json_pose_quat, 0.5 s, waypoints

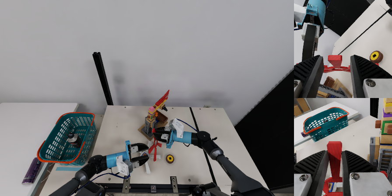R 251 -32 226, 31 89 -34, 88 -40 -26, 21. L 151 21 201, 27 -95 -12, -62 -8 -78, 40. Camera -87 36 853, 70 -2 -71, 1 -100 3
{"right": {"position": [0.251, -0.032, 0.226], "rotation": [0.397, -0.726, -0.376, -0.418], "gripper": 0.021}, "left": {"position": [0.151, 0.021, 0.201], "rotation": [0.127, 0.338, -0.668, 0.651], "gripper": 0.040}}

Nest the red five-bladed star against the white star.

{"right": {"position": [0.251, -0.031, 0.228], "rotation": [0.399, -0.724, -0.378, -0.418], "gripper": 0.000}, "left": {"position": [0.160, 0.009, 0.196], "rotation": [0.122, 0.346, -0.667, 0.649], "gripper": 0.039}}
